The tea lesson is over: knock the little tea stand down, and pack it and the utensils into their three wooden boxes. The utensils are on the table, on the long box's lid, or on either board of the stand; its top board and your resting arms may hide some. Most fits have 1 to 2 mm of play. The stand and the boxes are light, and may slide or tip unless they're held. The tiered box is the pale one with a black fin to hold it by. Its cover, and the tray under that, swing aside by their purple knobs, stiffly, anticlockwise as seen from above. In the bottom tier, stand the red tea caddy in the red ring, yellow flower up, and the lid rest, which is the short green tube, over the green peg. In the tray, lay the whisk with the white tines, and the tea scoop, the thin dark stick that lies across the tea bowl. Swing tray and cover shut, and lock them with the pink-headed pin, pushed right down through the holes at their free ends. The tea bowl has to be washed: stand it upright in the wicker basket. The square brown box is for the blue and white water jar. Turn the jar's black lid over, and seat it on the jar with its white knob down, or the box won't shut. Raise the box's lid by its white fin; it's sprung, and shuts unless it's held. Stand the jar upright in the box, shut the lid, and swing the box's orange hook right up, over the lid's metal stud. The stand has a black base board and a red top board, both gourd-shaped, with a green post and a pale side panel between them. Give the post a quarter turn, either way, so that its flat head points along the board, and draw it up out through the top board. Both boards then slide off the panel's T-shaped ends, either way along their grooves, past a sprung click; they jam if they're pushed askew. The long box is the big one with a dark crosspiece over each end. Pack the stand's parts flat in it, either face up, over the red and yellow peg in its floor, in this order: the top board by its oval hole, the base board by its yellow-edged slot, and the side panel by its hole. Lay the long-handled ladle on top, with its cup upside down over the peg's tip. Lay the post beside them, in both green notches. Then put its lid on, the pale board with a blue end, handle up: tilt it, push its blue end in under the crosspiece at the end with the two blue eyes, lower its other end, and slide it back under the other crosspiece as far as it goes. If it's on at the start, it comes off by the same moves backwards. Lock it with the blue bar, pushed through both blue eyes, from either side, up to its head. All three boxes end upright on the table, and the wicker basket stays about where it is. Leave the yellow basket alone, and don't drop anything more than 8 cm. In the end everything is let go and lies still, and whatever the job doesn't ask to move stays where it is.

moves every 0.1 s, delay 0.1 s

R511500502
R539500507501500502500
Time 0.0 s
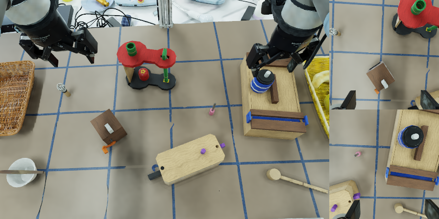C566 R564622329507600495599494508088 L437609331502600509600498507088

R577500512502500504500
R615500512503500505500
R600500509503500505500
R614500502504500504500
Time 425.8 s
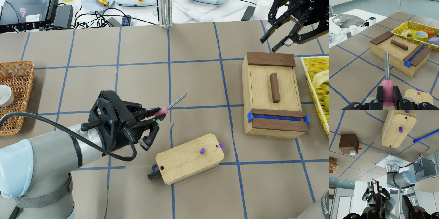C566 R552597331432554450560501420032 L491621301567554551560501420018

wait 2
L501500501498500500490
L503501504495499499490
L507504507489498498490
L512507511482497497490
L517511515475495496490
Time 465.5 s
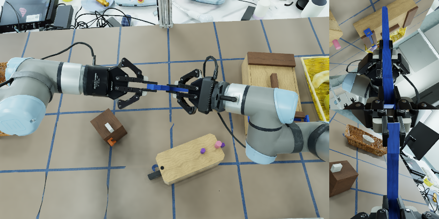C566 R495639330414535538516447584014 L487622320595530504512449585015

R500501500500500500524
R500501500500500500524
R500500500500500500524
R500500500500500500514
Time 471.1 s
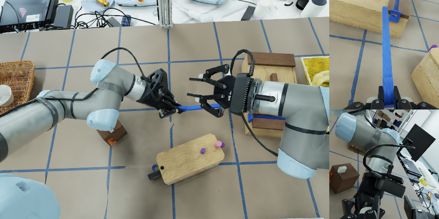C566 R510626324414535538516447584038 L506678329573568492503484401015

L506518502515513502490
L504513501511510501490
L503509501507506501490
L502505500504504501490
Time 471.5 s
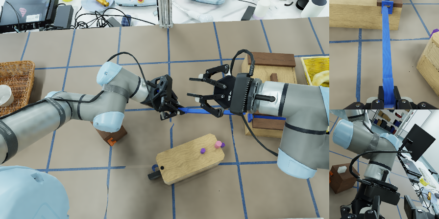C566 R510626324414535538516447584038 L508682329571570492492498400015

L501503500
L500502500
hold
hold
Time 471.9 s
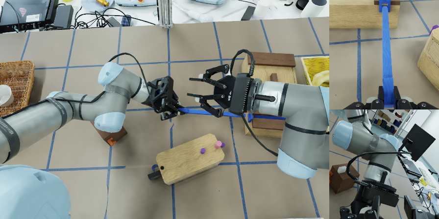C566 R510626324414535538516447584038 L508683329571570493489500401015

hold
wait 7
R509477509503502500500
R526426523511506498500
R542374530519509497500
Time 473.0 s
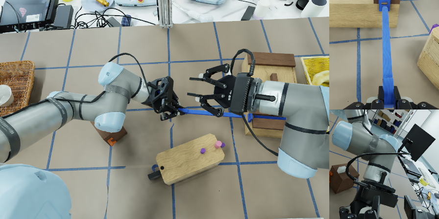C566 R510625324414535538516447583038 L508683329570571492489500401015

R538384525517508497500
R535386517517508497500
R523421508511506497500
R515449503507504498500
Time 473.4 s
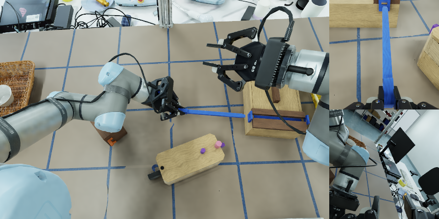C566 R519599331418530549520436574038 L508683329570571492489500401015

R508472501504502499500
R504486500
R502493500
R501497499
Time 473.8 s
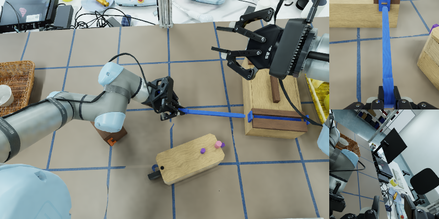C566 R522589332420529552521432570038 L508683329570571492489500401015

R500498499
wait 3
L502500500
L503500500
L506500500
L508500500
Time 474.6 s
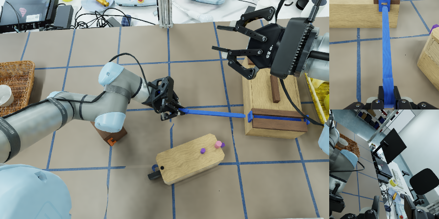C566 R522589332420529552521432570038 L508683329570571492489500401015

L509501499
L509501499
L509501499
L508501499
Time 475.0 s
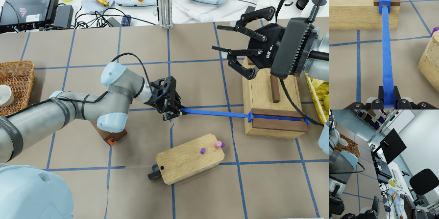C566 R522589331420529552521432570038 L510683329570571492489500401015

L507501499
L507502499
L506502499
L506502500
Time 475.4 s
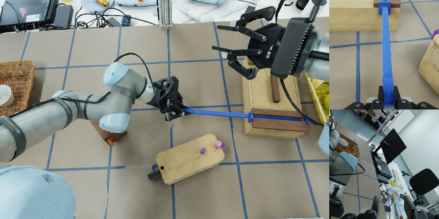C566 R522589331420529552521432570038 L512683329570571492489500401015

L505501500
L504501500
L504501500
L504501500
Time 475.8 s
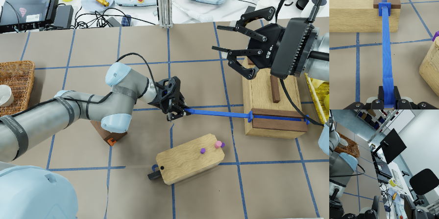C566 R522589331420529552521432570038 L514683329570571492489500401015

L504501500
L504501499
L504502499
L504502499
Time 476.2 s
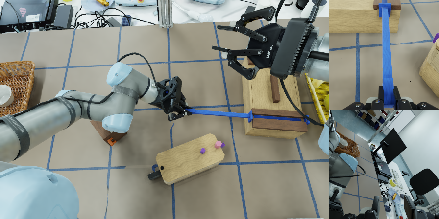C566 R522589331420529552521432570038 L515683329570571492489500401015

L504502500
L504501500
L503501500
L502501500
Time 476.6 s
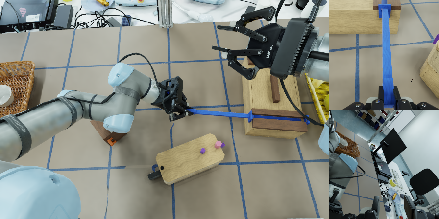C566 R522589331420529552521432570038 L516683329570571492489500401015

hold
hold
hold
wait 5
L504500500
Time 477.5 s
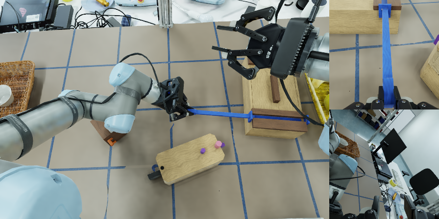C566 R522589331420529552521432570038 L516683329570571492489500401015

L508500499
L512500499
L514500498
L515500498
L516500498
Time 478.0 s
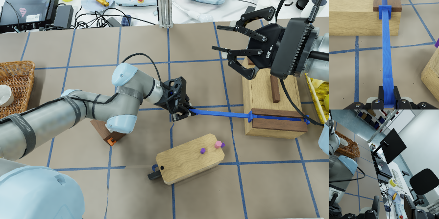C566 R522589331420529552521432570038 L518683328570571492489500401015

L516500498
L517500498
L517500498
L516500498
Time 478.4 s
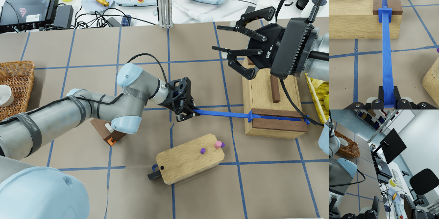C566 R522589331420529552521432570038 L522683328570571492489500401015

L516500498
L516500498
L516499498
L517499498
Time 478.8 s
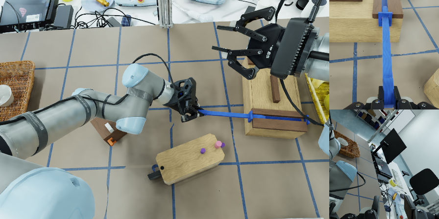C566 R522589331420529552521432570038 L526683328570571492489500401015

L517499498
L517500498
L517500498
L517500498
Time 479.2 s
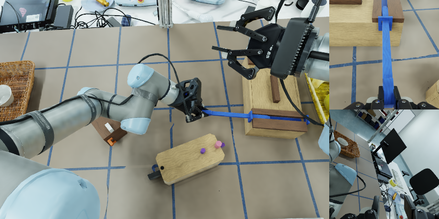C566 R522589331420529552521432570038 L530683327570571492489500401015

L517500498
L516500498
L516500498
L516500498
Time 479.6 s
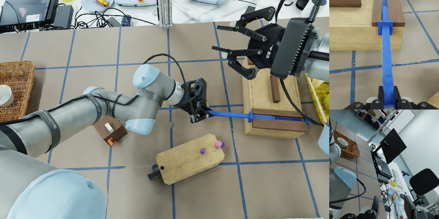C566 R522589331420529552521432570038 L534683327570571492489500401015

L516500498
L516500498
L517500498
L517500498
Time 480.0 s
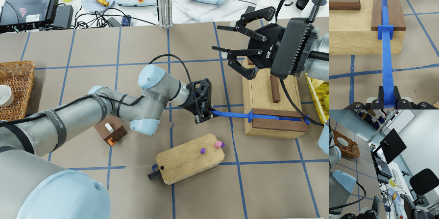C566 R522589331420529552521432570038 L538683326570571492489500401015

L517500498
L517500498
L517500498
L516500498
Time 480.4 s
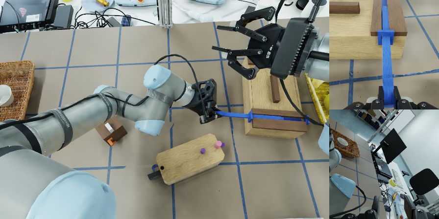C566 R522589331420529552521432570038 L542683326570571492489500401015

L516500498
L516499498
L516499498
L516500498
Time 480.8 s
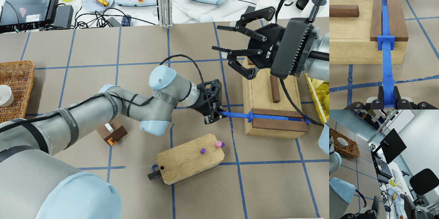C566 R522589331420529552521432570038 L546683325570571492489500401015

L516500498
L517500498
L517500498
L517500498
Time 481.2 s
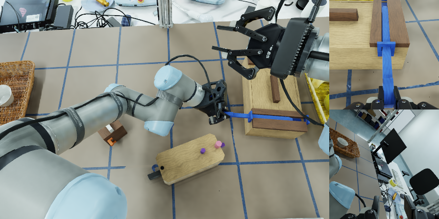C566 R522589331420529552521432570038 L550683325570571492489500401015

L517500498
L516500498
L516500498
L516500498
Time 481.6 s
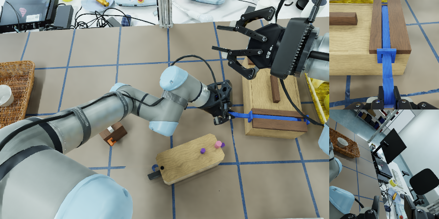C566 R522589331420529552521432570038 L554683325570571492489500401015

L515500498
L514500499
L513500499
L512500499
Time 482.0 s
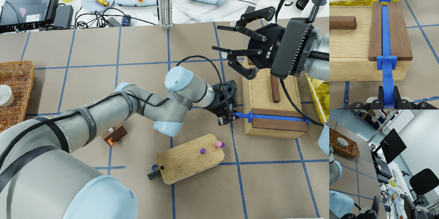C566 R522589331420529552521432570038 L557683324570571492489500401015

L511500499
L510500499
L509500499
L508500499
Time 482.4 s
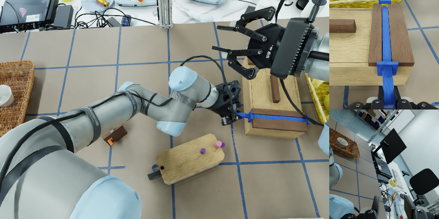C566 R522589331420529552521432570038 L560683324570571492489500401015

L507500499
L506500499
L506500499
L505500499
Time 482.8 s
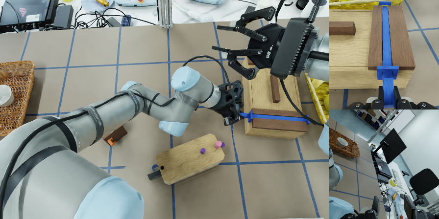C566 R522589331420529552521432570038 L562683324570571492489500401015

L505500499
L505500499
L504500499
L504500499
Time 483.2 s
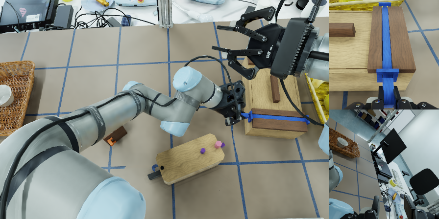C566 R522589331420529552521432570038 L563683324570571492489500401015

L504500499
L504500499
L505500499
L505500499
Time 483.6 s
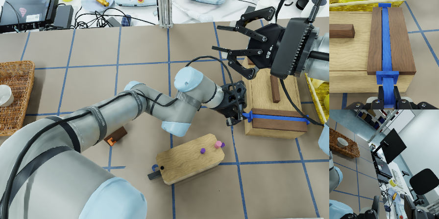C566 R522589331420529552521432570038 L564683324570571492489500401015

L505500500
L504500500
L502500500
hold
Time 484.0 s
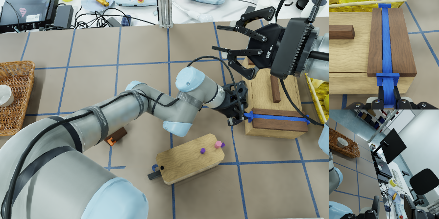C566 R522589331420529552521432570038 L565683324570571492489500401015

hold
hold
L501500499500500500515
L501500499500500500515
L501500499500500500514
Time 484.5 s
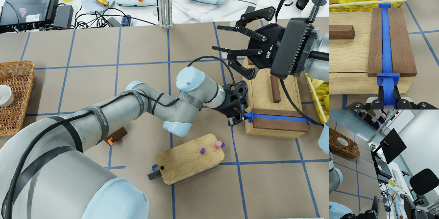C566 R522589331420529552521432570038 L565683324570571492489500401015

L501500499500500500515
L500500500500500500506
hold
L494494501
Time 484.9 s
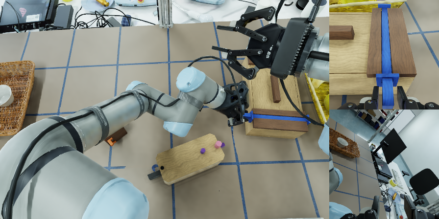C566 R522589331420529552521432570038 L565683323570571492489500401029

L487488502
L481482502
L477476503
L481480502
L486486502
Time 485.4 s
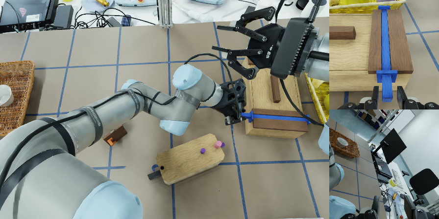C566 R522589331420529552521432570038 L562680324570571492489500401029

L492491501
L495495501
L497497501
L498498501
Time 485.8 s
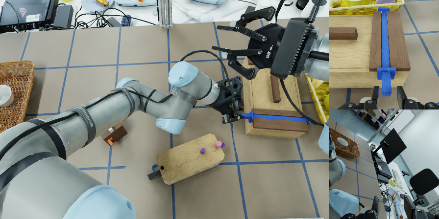C566 R522589331420529552521432570038 L559678324570571492489500401029

L498498501
L499498501
L499499500
hold
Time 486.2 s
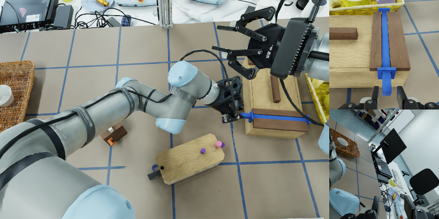C566 R522589331420529552521432570038 L559677324570571492489500401029

hold
hold
hold
hold
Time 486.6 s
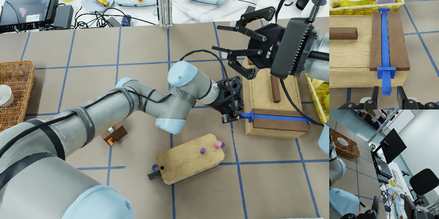C566 R522589331420529552521432570038 L559677324570571492489500401029

hold
hold
hold
hold
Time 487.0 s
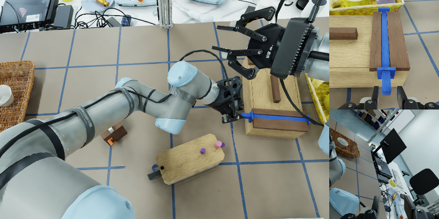C566 R522589331420529552521432570038 L559677324570571492489500401029

done
